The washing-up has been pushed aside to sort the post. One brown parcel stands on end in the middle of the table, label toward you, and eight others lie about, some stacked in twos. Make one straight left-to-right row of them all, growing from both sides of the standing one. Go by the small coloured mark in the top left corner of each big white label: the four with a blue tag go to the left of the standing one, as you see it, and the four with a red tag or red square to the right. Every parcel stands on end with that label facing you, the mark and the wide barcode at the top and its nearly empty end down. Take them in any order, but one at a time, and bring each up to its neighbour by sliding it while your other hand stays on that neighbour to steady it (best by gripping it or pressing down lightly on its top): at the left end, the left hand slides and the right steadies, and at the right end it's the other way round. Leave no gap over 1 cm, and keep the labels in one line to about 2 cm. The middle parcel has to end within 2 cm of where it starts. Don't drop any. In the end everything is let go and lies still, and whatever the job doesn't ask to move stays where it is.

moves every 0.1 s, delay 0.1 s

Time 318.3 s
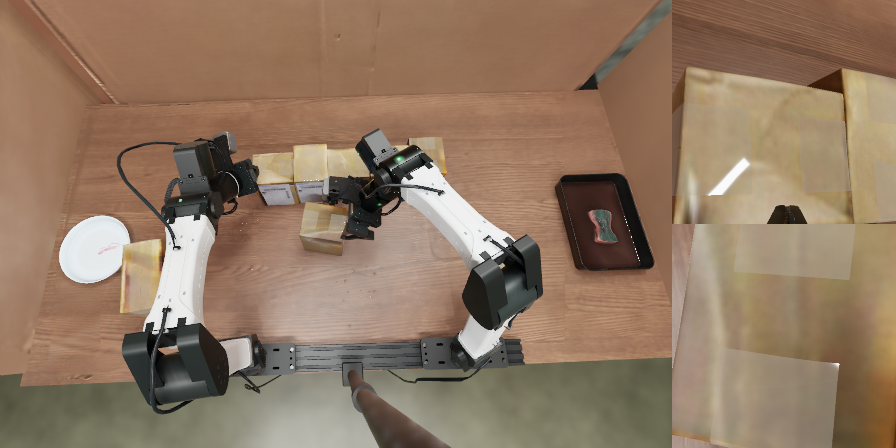C571 R503694316448585488507518598093 L453681343535566566588453501000

hold
hold
hold
R499499497499500500500
R499499494498499500500
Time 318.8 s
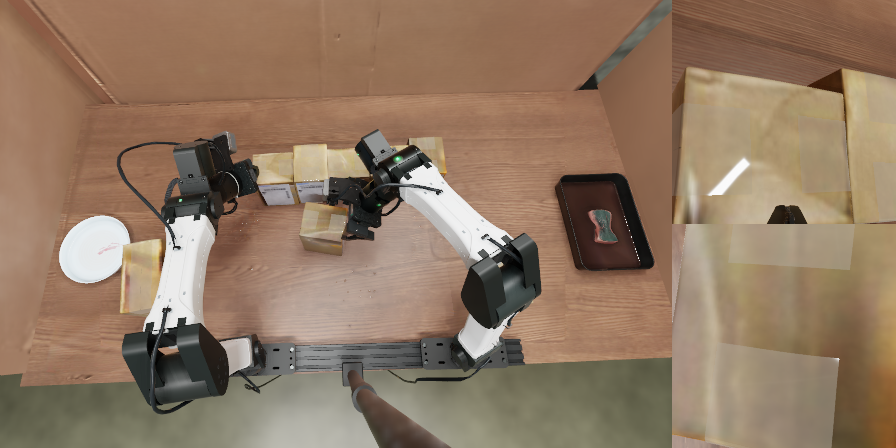C571 R503695316449585487507519598093 L453681343535566566588453501000

R498500492
R497499491498498500500
R497499490497498500500
R497497493
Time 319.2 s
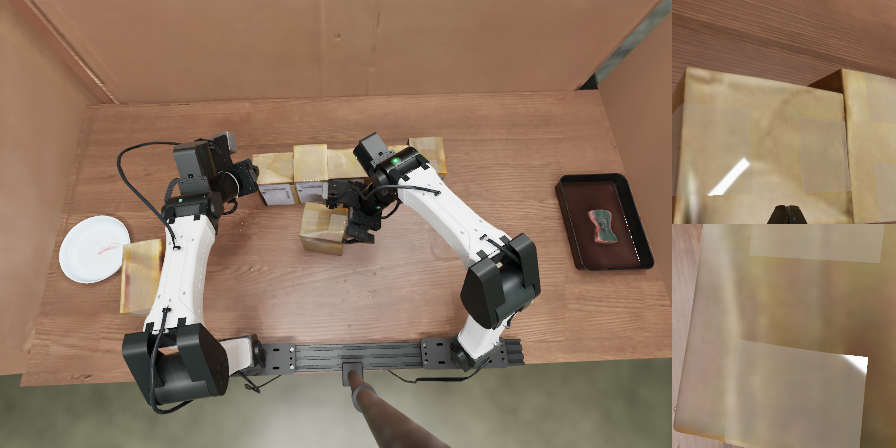C571 R503696313451586484506522597093 L453681343535566566588453501000

R497497495
R497496495498499501500
R496499496
R493501499500499502500
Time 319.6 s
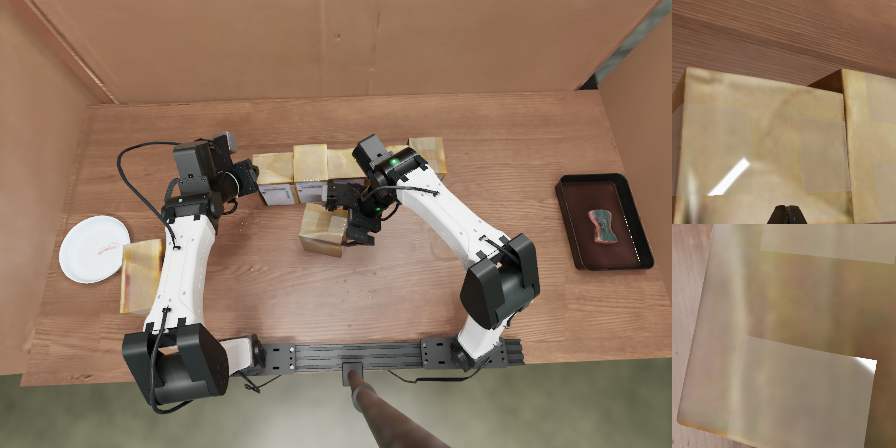C571 R503696311452586482506523597093 L453681343535566566588453501000

R491503502
R491504502501500503500
R492506502
R492506502501500502500
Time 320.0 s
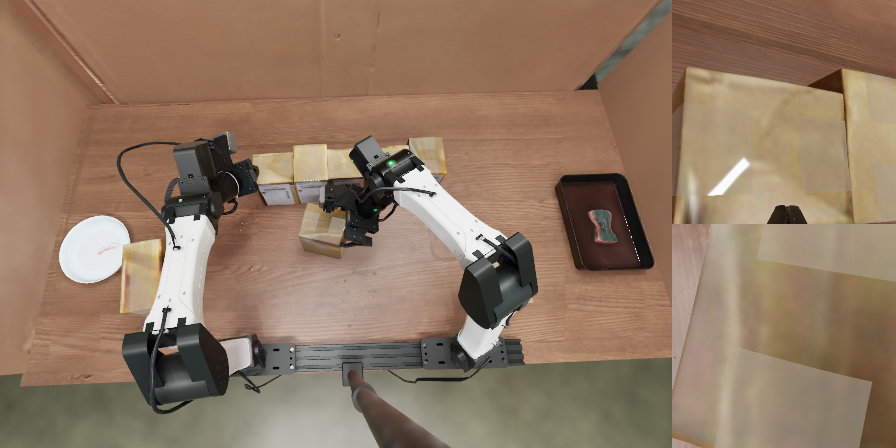C571 R502697312451586483505522598093 L453681343535566566588453501000

R493504501
R494501502505503502500
R493499504510505502500
R495497503510506501500
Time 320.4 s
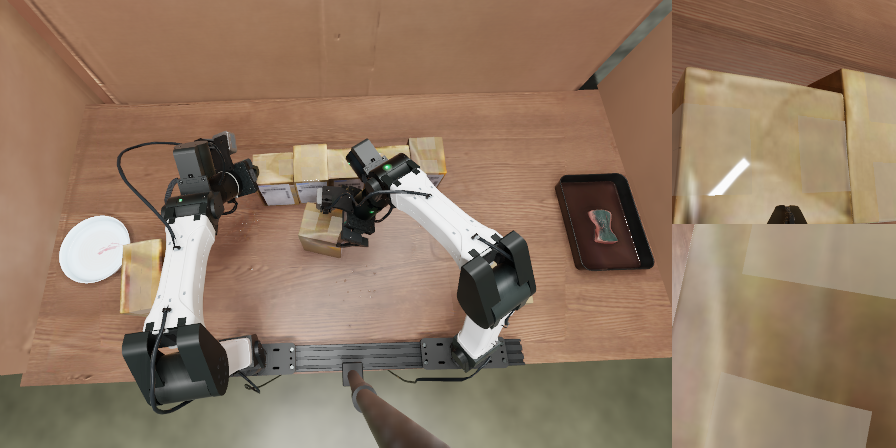C571 R499701313449585487505518598093 L453681343535566566588453501000

R497494503510506500500
R498495504508506501500
R498494504507505501500
R498494504507505501500
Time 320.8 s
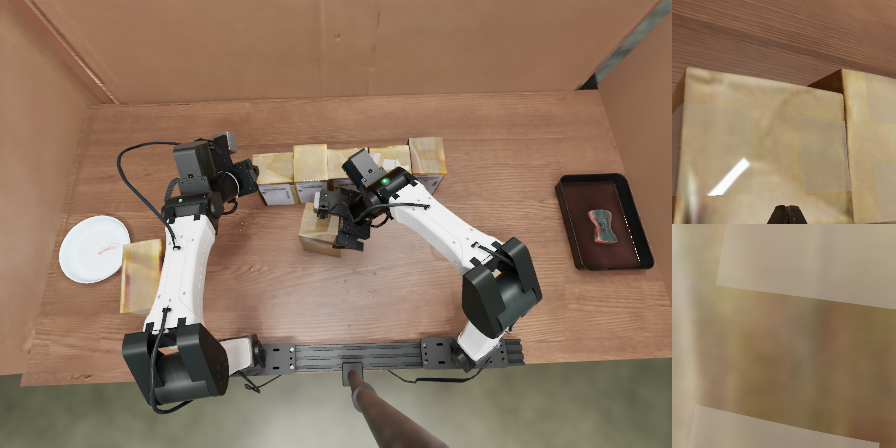C571 R498703313450587495510512599093 L453681343535566566588453501000

R496493504508505501500
R496493504509505501500
R497493504508505502500
R497493505508505502500
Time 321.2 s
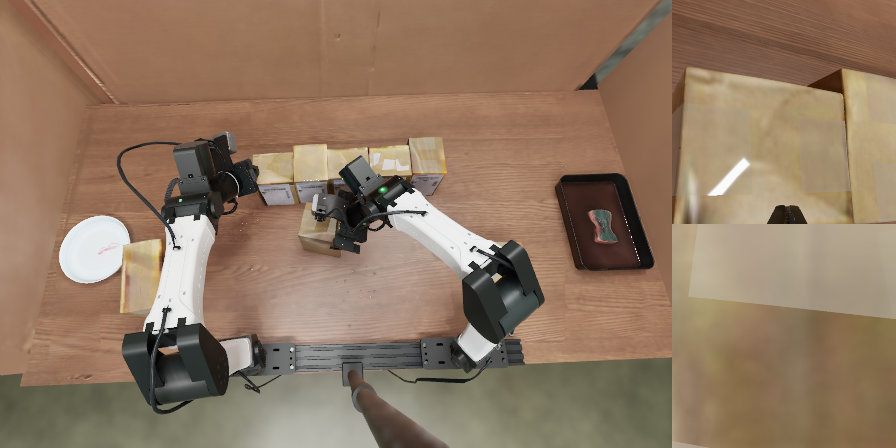C571 R497706314450587502514506599093 L453681343535566566588453501000

R497493505508505502500
R496493505508505501500
R496493504508505501500
R498493504506504501500
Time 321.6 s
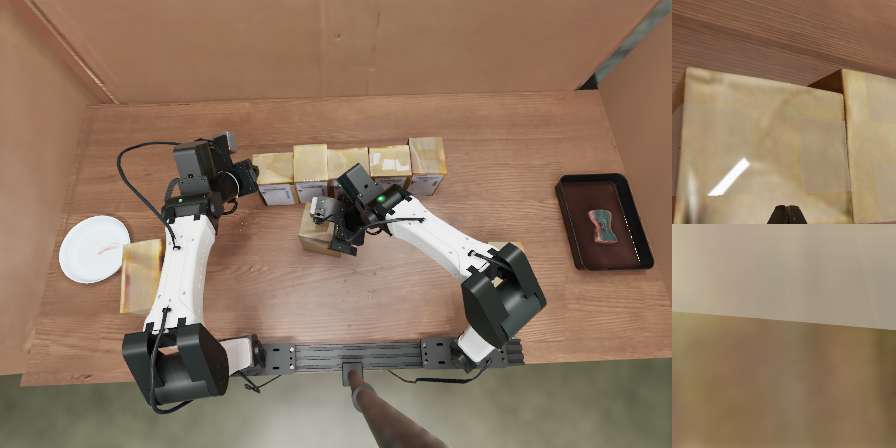C571 R496708314451587508517500599093 L453681343535566566588453501000

R499493503504503501500
R499494503503502501500
R498495503502501502500
R498496502
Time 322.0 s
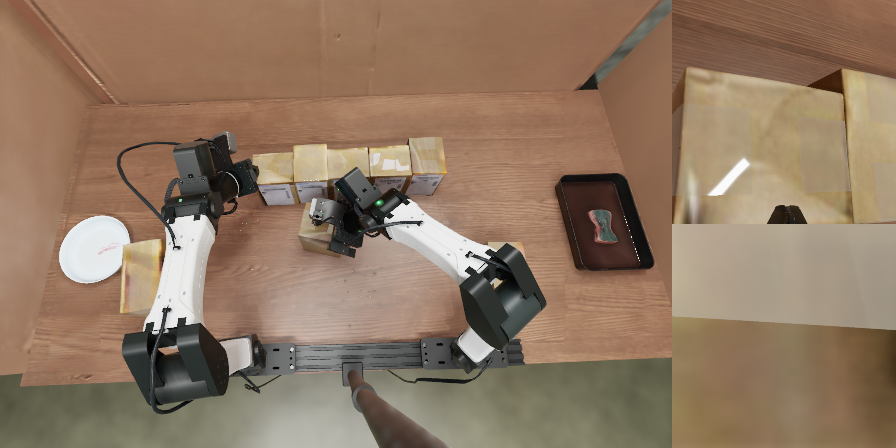C571 R496709314452587509519500598093 L453681343535566566588453501000

R498495503
R498495502
R498494503
R498494503
R498494502
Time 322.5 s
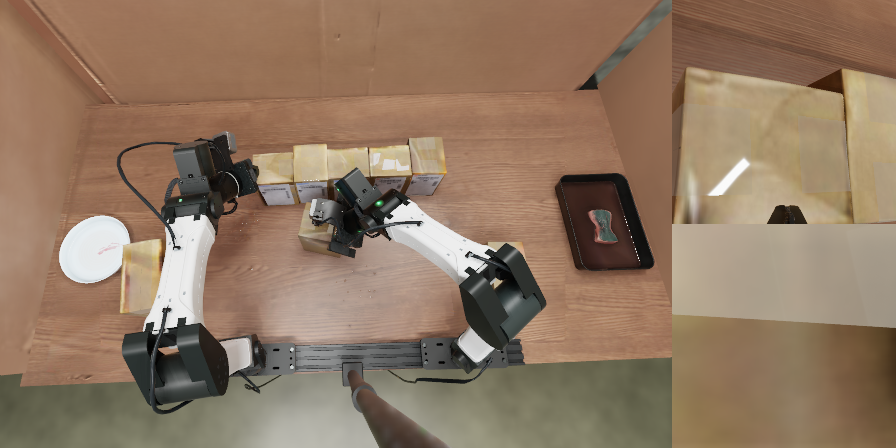C571 R496709314452587510519499598093 L453681343535566566588453501000

R499495502
R499495501
R499495501
R500495501
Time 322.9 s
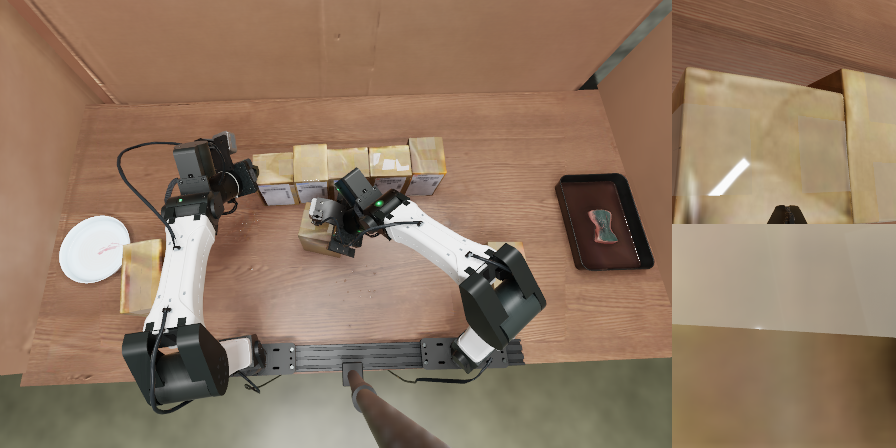C571 R496709315452587510519499598093 L453681343535566566588453501000

R500495501
R500495501
R500497501
hold
hold
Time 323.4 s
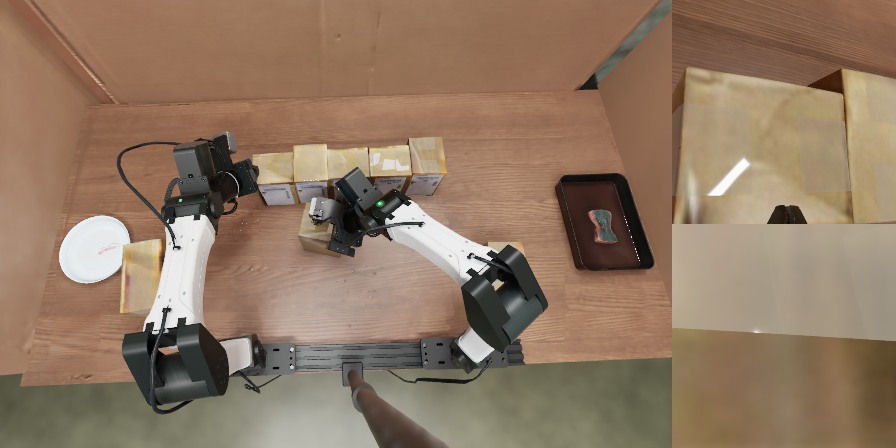C571 R495708315451587511519498598093 L453681343535566566588453501000

hold
R500500499499500500474
R499500499500500500474
R500500500500500499486
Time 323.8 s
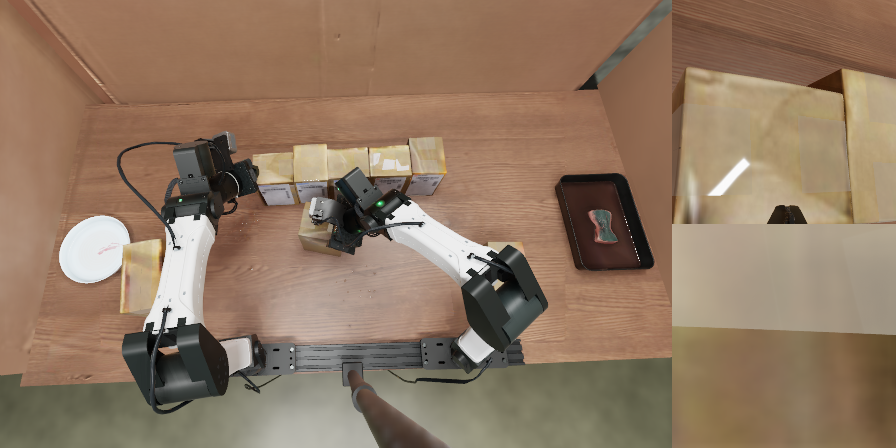C571 R495708315451586511519499598079 L453681343535566566588453501000

R500500500500500499489
R500500501500500499489
R500500501500500500489
R500493501
R500487500
R499480501
R497475504
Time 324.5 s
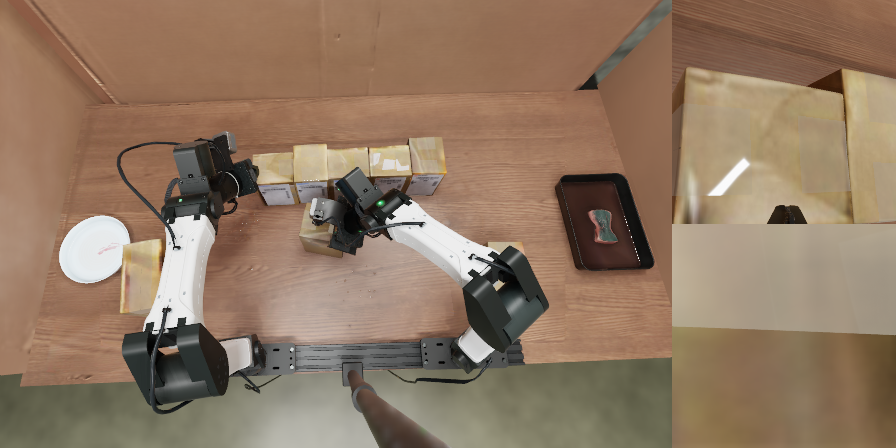C571 R497707313453588508519501598079 L453681343535566566588453501000

R502465507502502502490
R508456509503504504490
R515452509503506505490
R522454511502509505490
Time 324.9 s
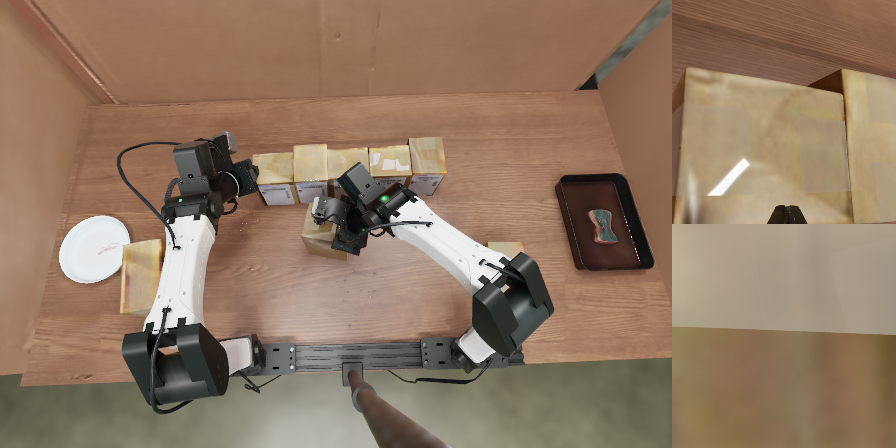C571 R500699312454589508522503598079 L453681343535566566588453501000

R526459509501510505490
R527462507501510506490
R528464505501510506490 L514499501500504502500
R529465503501511506490 L528497503500507504500
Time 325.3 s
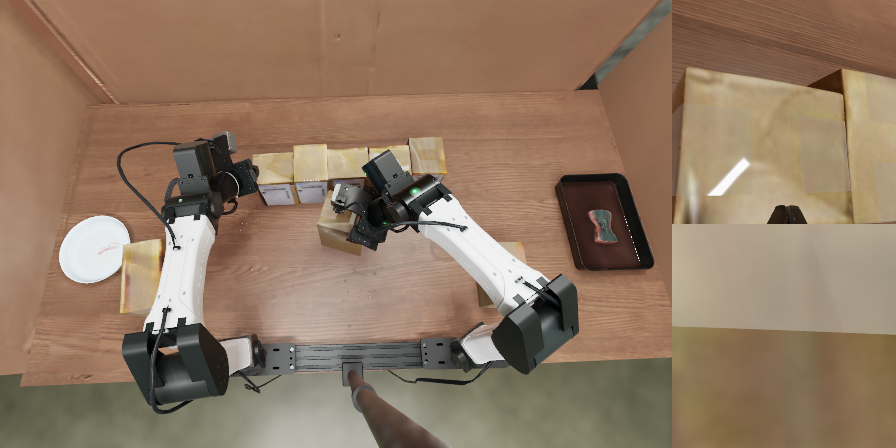C571 R511689313454588512533504594079 L453681343535566566588453501000

R530467502500511505490 L539496505501509506500
R530470501500512505490 L544497505501510507500
R530470503501512505490 L542499504500509508500
R531469503502512505490 L540499505500509509500
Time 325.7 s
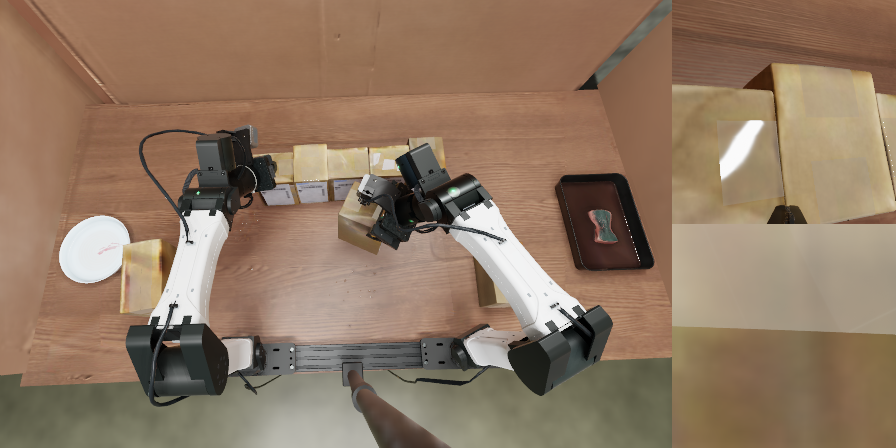C571 R523681312454587517545506589079 L468678345540567563589456489000

R532469503503513505490 L539499505501509510500
R531468505505513505490 L539499506501509510500
R531468507506514504490 L540500505501509510500
R532468508506514504490 L540501505502508510500
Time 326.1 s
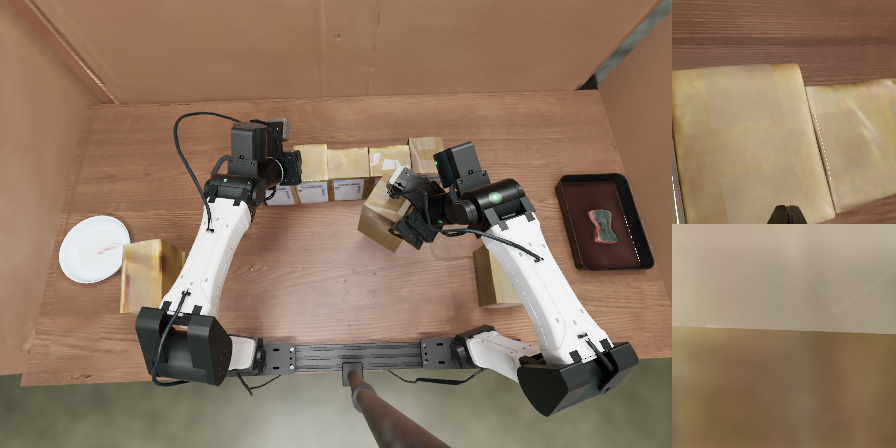C571 R535673311455586526558506581079 L482677347543569558590463478000

R533469510507515503490 L540501504502508510500
R534470511507515503490 L539502504502508509500
R534472513508516502490 L539502504502508509500
R535473514508516501490 L540503504502508509500
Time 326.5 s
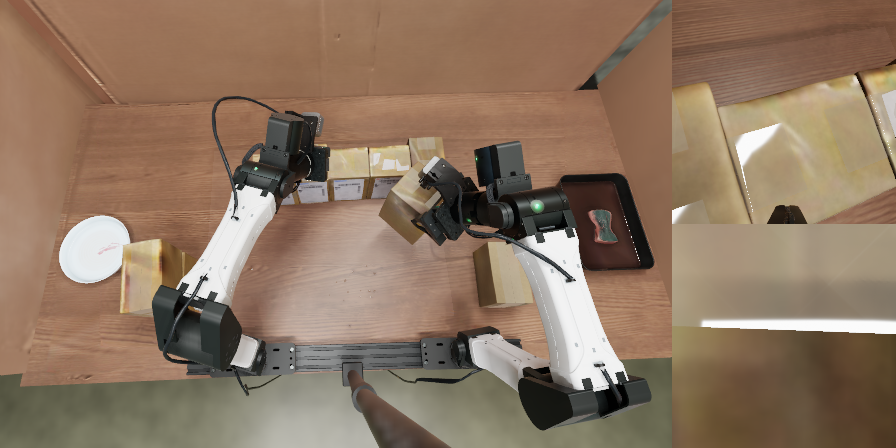C571 R547666313459583538571503570079 L496677349544571555590470468000

R536476516508516500490 L541502503502508509500
R538477518508516500490 L541502503502508509500
R539481521507516499490 L540502503503508509500
R540482523507516499490 L541502504504508509500
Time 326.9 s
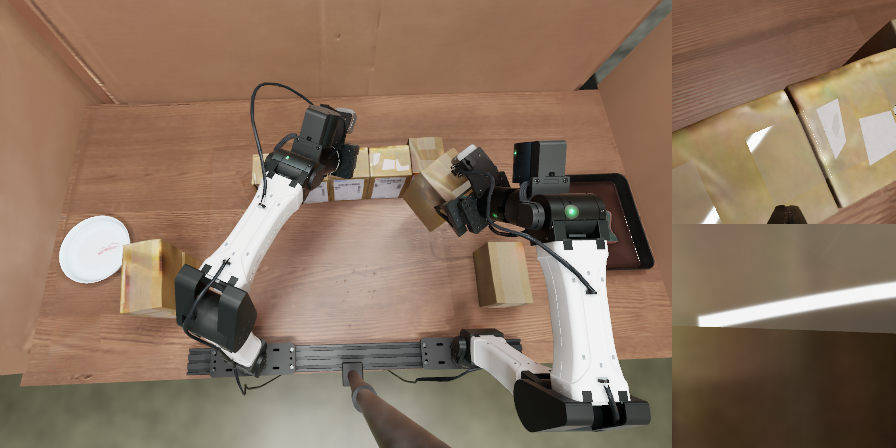C571 R559661317467581549583500556079 L510676350545573552587476458000

R540486526507515498490 L542502503505508509500
R541491529506515498490 L542501502505508509500
R540495529504514498490 L540501501505508509500
R540499529503514499490 L541501501506508508500
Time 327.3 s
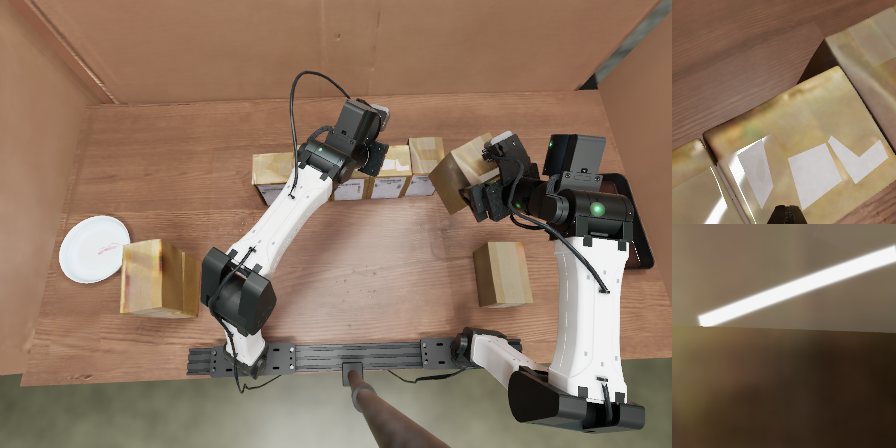C571 R571659323476578558591496542079 L525675351546573551584483448000

R540501530503514499490 L542502501506509508500
R539502529502514499490 L541503499506509509500
R537508530501513499490 L539507499506508508500
R536512531500513499490 L538511500507507508500
